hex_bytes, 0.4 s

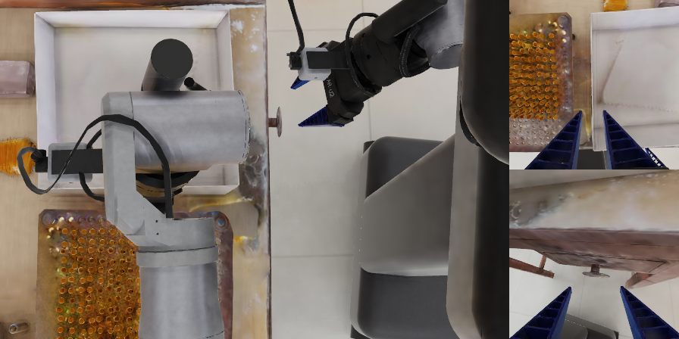R 73 1009 277, -66 72 -22, -16 15 97, 66. L -142 809 126, -30 95 0, -2 -1 100, 29. Camera 956, 0 99 17, 100 0 0

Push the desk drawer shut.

7F78027FD8008008005C88168027FD80280D807B6E
